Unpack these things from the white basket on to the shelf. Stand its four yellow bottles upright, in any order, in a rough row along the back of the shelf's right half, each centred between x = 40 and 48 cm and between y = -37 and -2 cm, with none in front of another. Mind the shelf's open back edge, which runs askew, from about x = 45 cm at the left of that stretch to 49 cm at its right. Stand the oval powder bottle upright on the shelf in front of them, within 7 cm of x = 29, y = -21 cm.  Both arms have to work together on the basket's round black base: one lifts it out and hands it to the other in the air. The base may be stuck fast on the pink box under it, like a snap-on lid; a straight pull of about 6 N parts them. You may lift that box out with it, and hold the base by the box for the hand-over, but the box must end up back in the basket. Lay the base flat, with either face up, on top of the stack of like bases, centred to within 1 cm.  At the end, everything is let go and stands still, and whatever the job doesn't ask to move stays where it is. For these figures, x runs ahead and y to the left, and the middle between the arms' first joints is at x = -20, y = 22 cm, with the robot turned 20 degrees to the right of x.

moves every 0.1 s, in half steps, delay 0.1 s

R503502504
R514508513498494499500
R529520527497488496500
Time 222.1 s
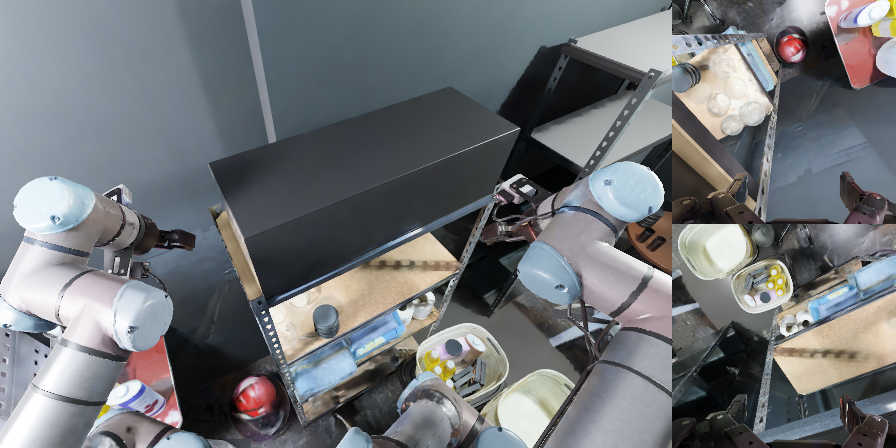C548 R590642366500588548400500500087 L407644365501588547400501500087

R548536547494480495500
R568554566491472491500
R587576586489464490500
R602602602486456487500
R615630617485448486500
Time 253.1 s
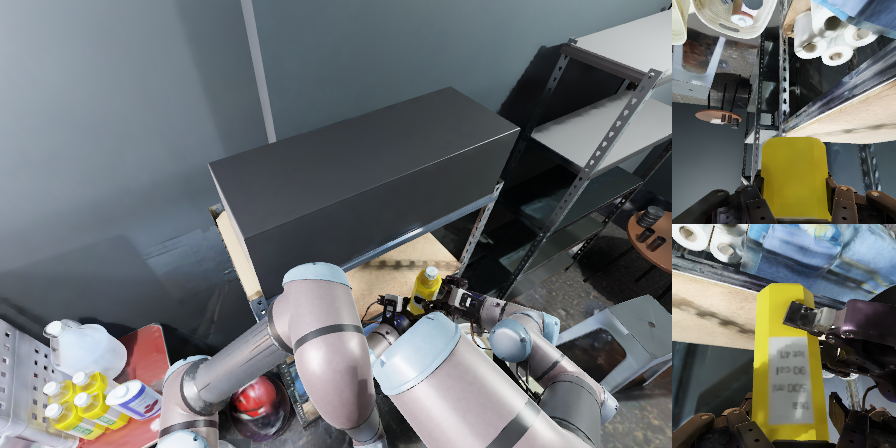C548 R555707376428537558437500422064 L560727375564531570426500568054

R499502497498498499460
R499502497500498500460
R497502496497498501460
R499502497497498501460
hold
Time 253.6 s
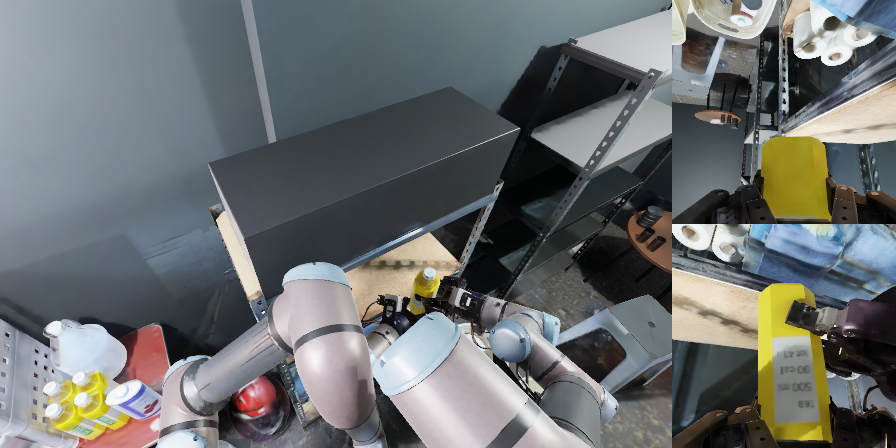C548 R555707376428537558437501422055 L560727376564531570426500567054

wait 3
R496502498
R496502498
R496502498
R496502498
R497502496
R497502496
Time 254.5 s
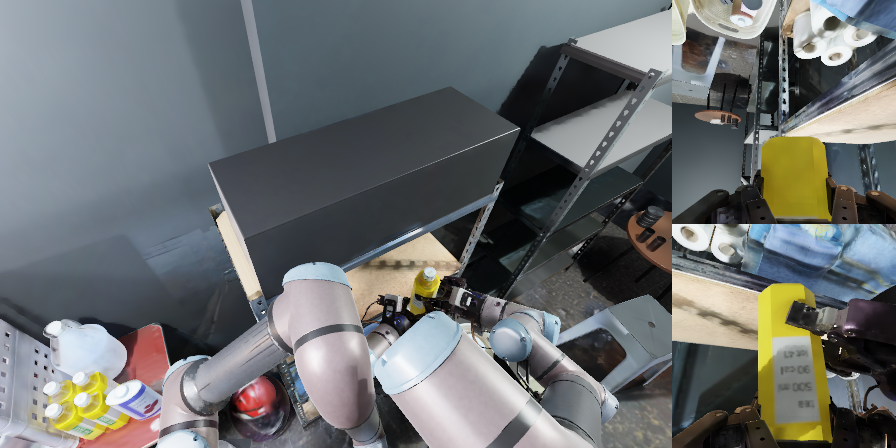C548 R555707376428537558437500422055 L560727376564531570426500567055

R497502496 L500500500500500500533
R497502496 L500500500500500500533
L500500500500500500533
L500500500500500500533
L494500490500500500530
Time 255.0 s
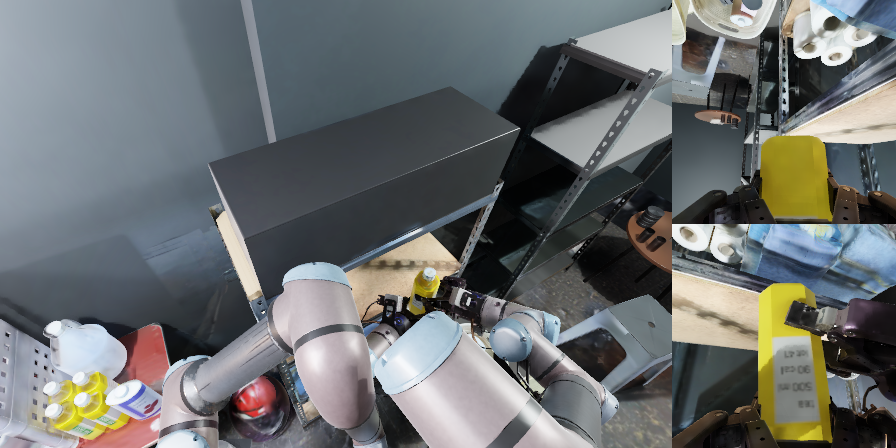C548 R555707376427538558438500422055 L560727376564531570426500567065

L484500482500500500513
L475500473
L472500467
L468498465
L466498464
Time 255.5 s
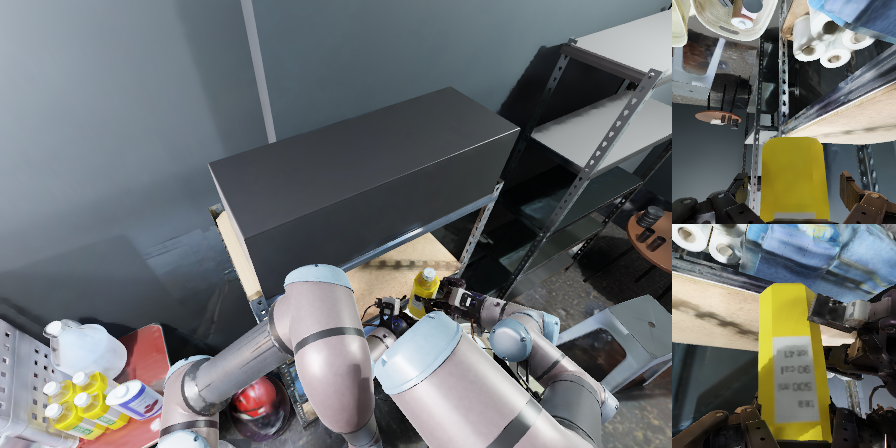C548 R555707375427538557438499422055 L557727373564531570426500567087

L466498464
L471498468
R497500512502502501490 L474498470
R490500522 L475500473
R484502532 L477500474
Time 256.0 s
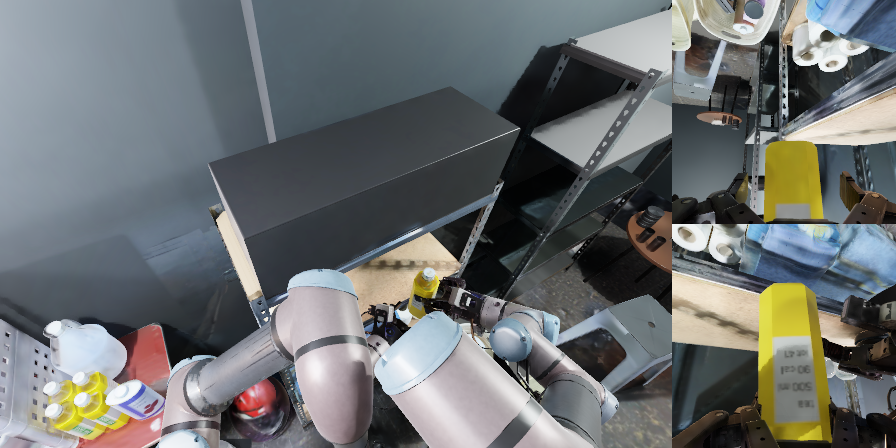C548 R555707376427538557438500422055 L553727368564531570426500567087

R479502539502504501490 L477500474
R478504542 L476498475
R477504544 L476498475
R475504543501504503490 L476498475
R476504542 L478498476
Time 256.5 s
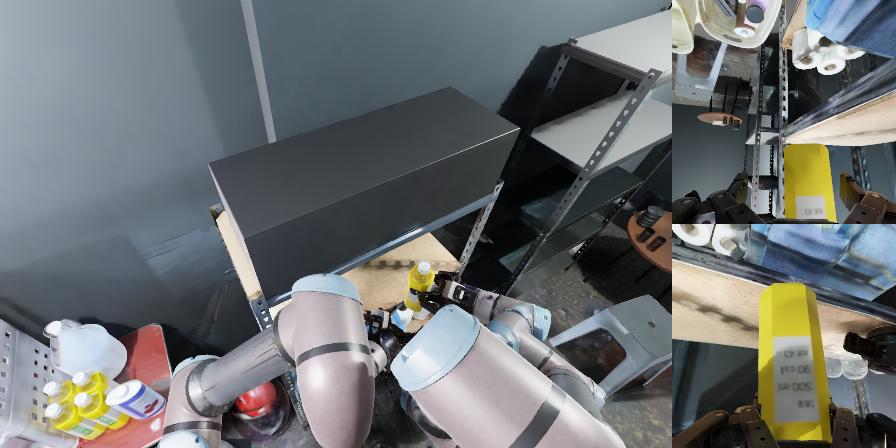C548 R552708382428537559437500423055 L550727364564531570426500567087

R476502542 L483498481
R474502541501504503490 L489498486
R474502541 L493498492
R474502541 L497500496
R474504541501504503490
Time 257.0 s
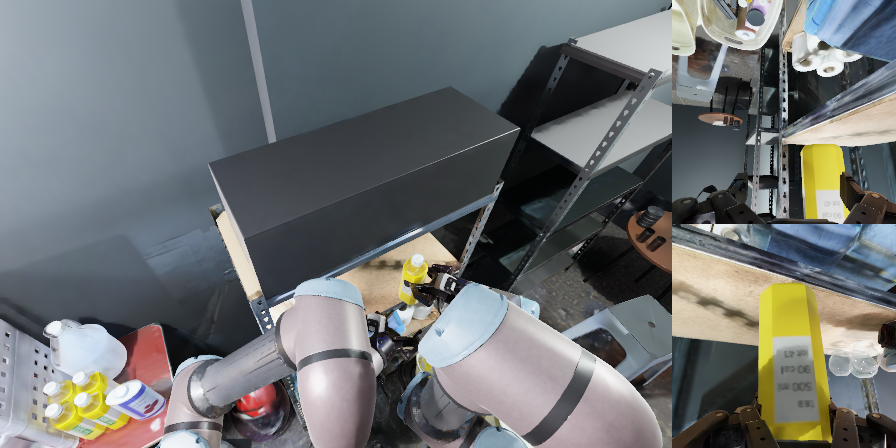C548 R549708388429537560435500424055 L547727362564531570426500567087

R474504541
R475502543
R476502542502504501490
R474502541
R472502540
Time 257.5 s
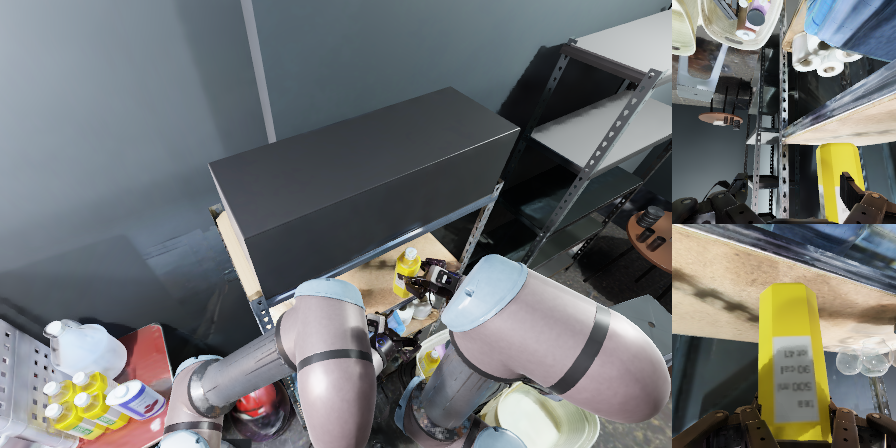C548 R545709394430536561434500425055 L547727362564531570426500567087

R472502540502504501490
R470502539
R470502539
R470502539
R469504541502502501490
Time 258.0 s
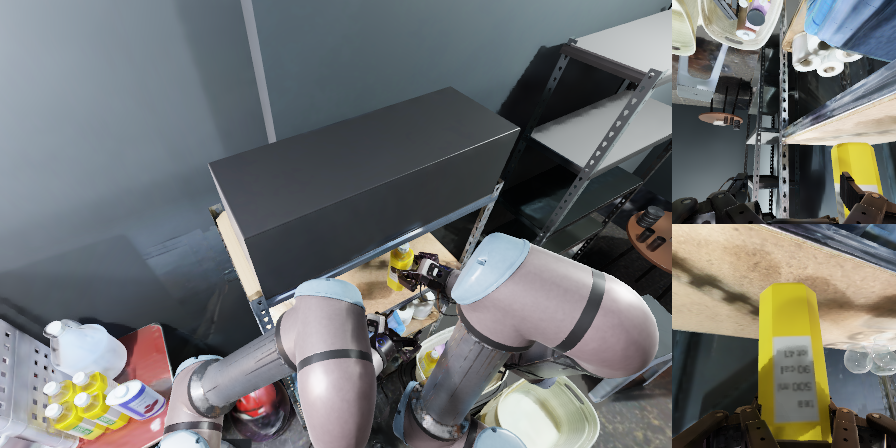C548 R541709401430535563433500426055 L547727362564531570426500567087

R472504540
R471504537502504501490
R469502536
R469502536
R468502535
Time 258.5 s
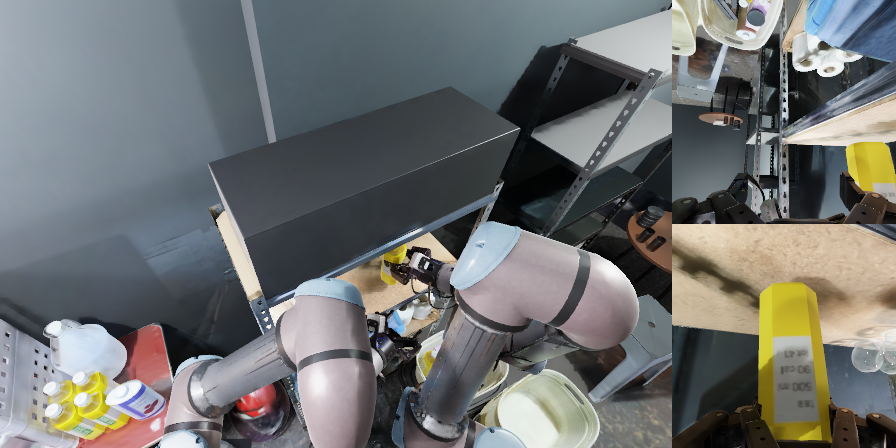C548 R537709406431535564432500427054 L547727362564531570426500567087

R467502537
R467502537
R467502537499502502490
R468502535
R468502535
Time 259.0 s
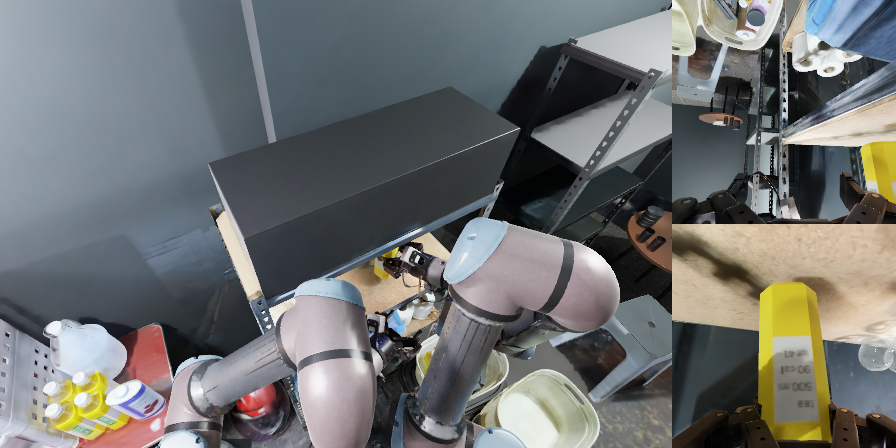C548 R532710412432534564432500427054 L547727362564531570426500567087

R467502533
R466502535500502500490
R464502534
R464502534
R464502534500504500490
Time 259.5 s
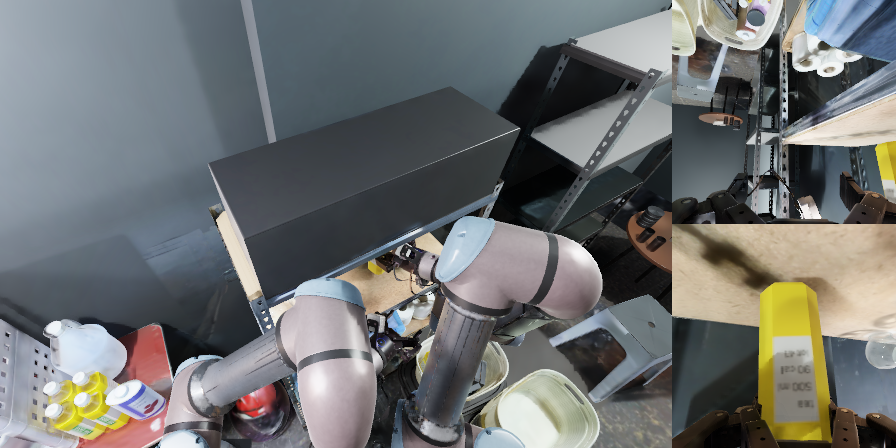C548 R527710417432534565431500428054 L547727362564531570426500567087

R464502534
R467502533
R467502533
R467502533
R466502535
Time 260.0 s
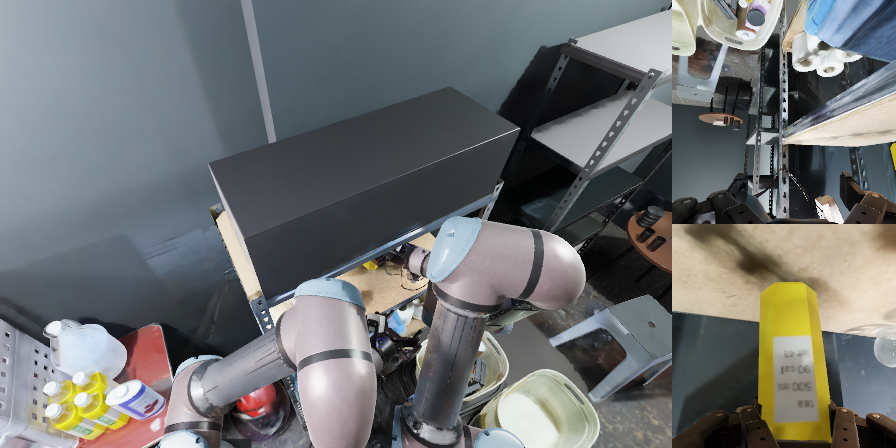C548 R522710422433534566430500429054 L547727362564531570426500567087

R466502535
R466502535500502500490
R466504535
R464504534
R467504533
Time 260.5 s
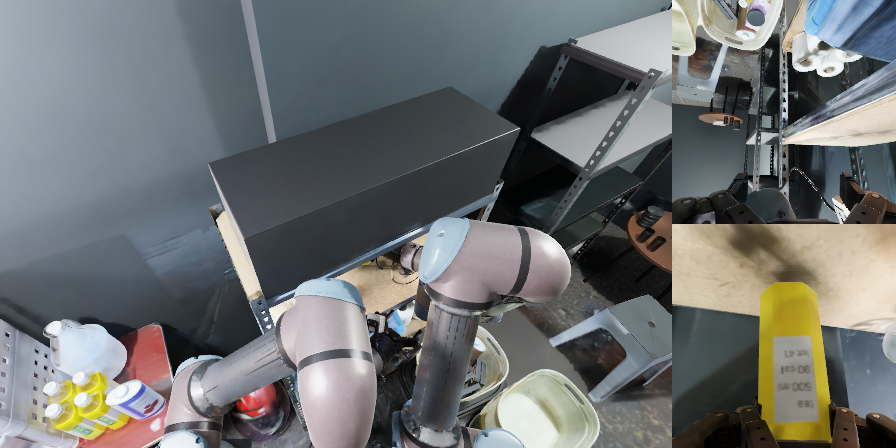C548 R517711428433535566430500429054 L547727362564531570426500567087

R467504533
R467504533
R467504531
R470504530
R474506527
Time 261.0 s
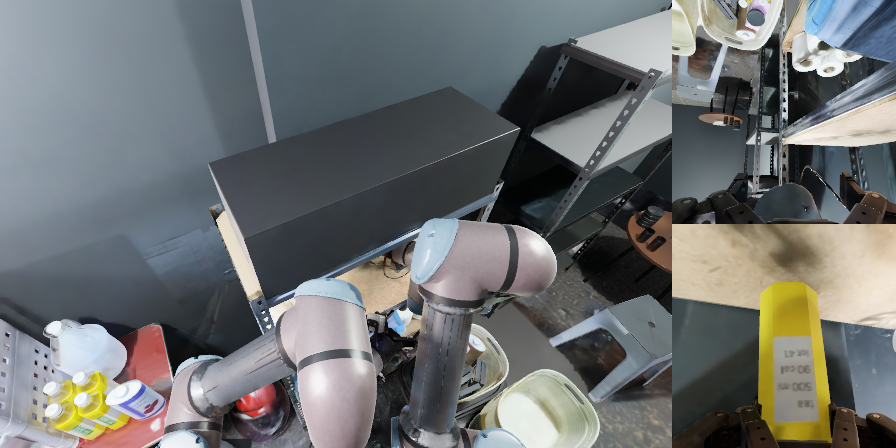C548 R512711433434535566429500429054 L547727362564531570426500567087

R475506526
R478506523
R479504521500502500490
R482504518
R483504516
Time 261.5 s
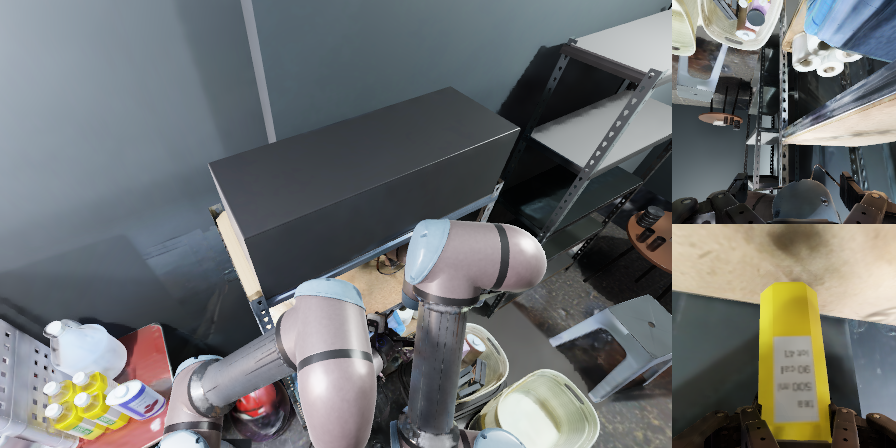C548 R508712436434534566429500429054 L547727362564531570426500567087

R486504515
R487502514
R488502512
R490502511
R491502509
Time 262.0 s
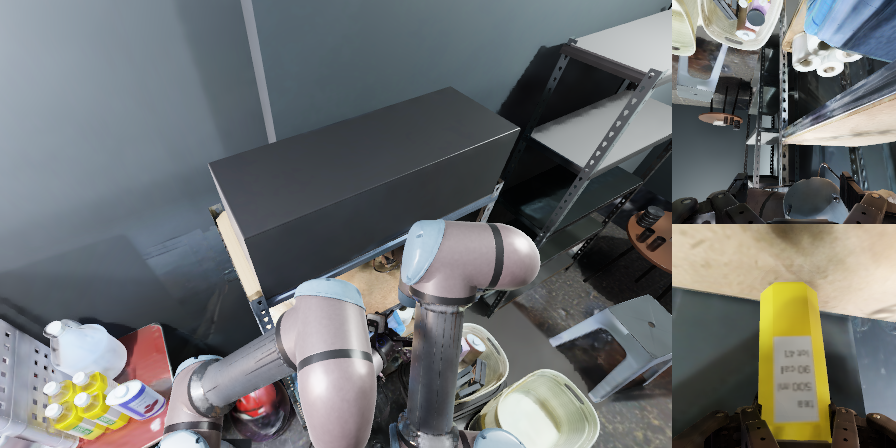C548 R506713439434534567429500430054 L547727362564531570426500567087

R492504507
R495506506
R496506505
R496508503
R496508503
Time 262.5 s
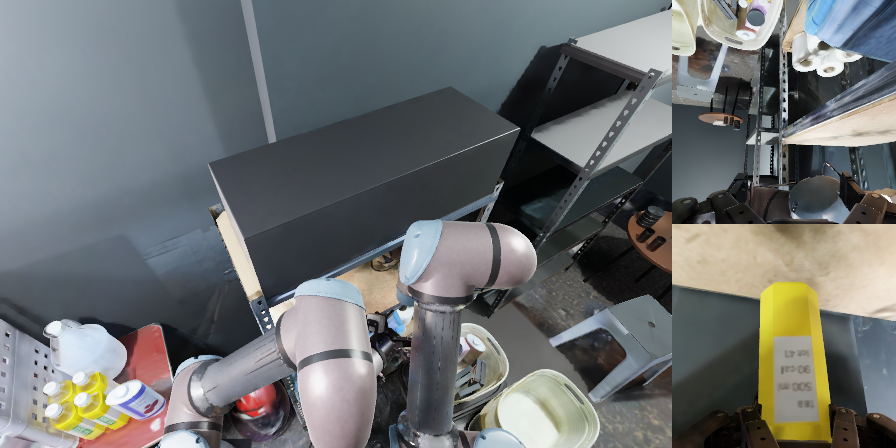C548 R505713440434535567429500430054 L547727362564531570426500567087

R496506503
R496506503
R496506503
R496506503
R496506503
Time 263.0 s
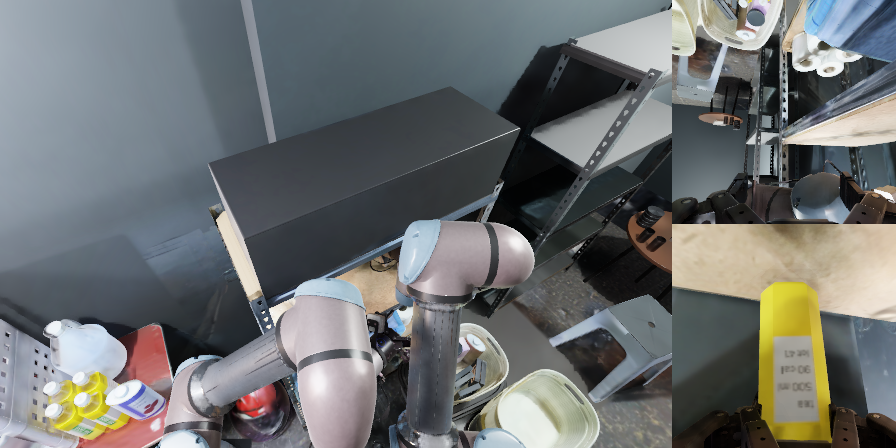C548 R504714440434535567429500430054 L547727362564531570426500567087

R498506504
R497506505
R498506504
R498504504
hold
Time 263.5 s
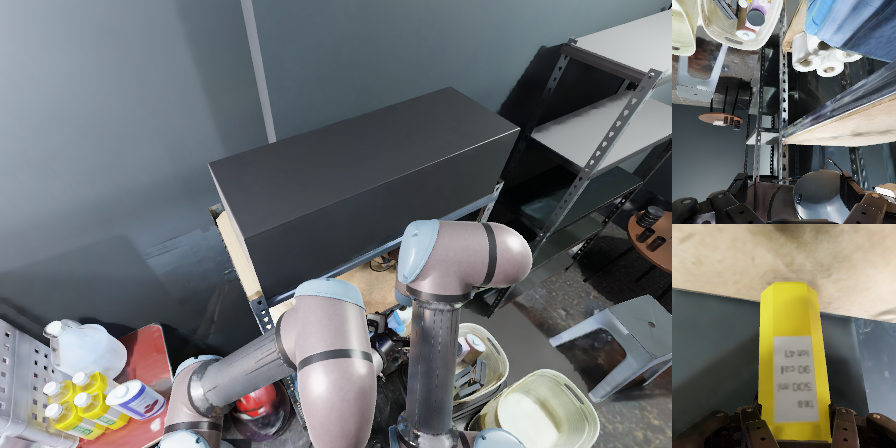C548 R504715441434535567429500430054 L547727362564531570426500567087

hold
hold
hold
R500500500500500500514
R500500500500500500514
R500500500500500500514
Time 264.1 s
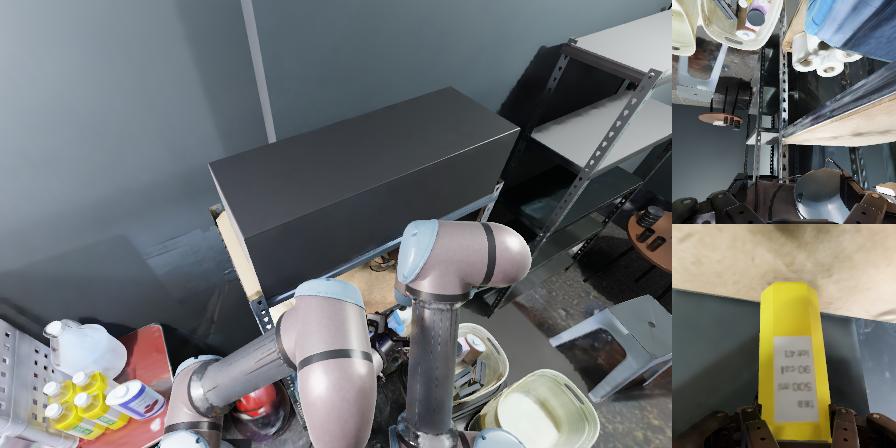C548 R503715441434535567429500430054 L547727362564531570426500567087

R500500500500500500514
R509500491500500500513
R515500483
R522498477
R525496474
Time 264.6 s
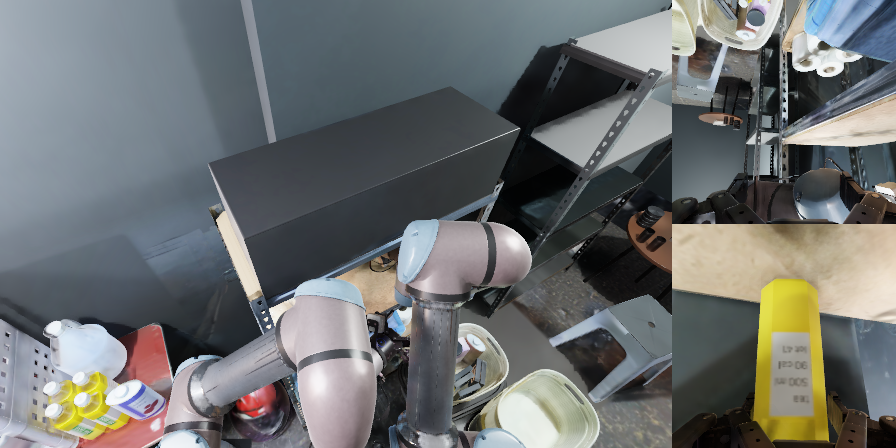C548 R504715441434534567429500430068 L547727362564531570426500567087

R525494474
R525494474
R523494475
R522494477
R518496482
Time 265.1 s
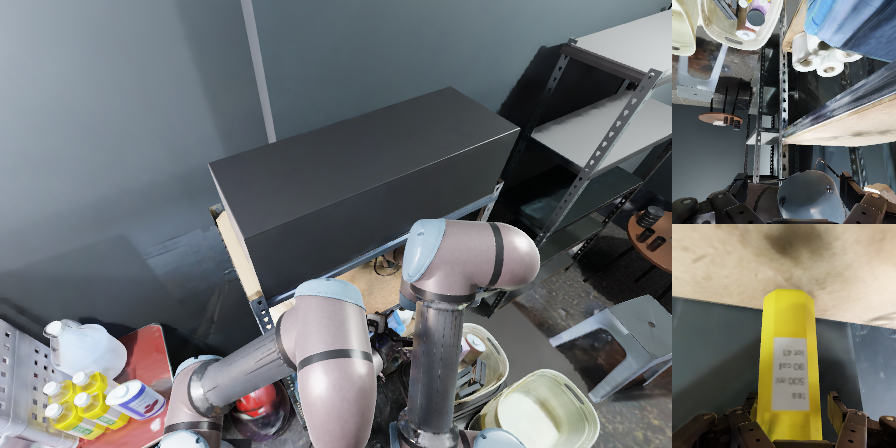C548 R507715437434535567429500430068 L547727362564531570426500567087

R518488482
R520480481
R522472477499500497500
R525468476
R519474483
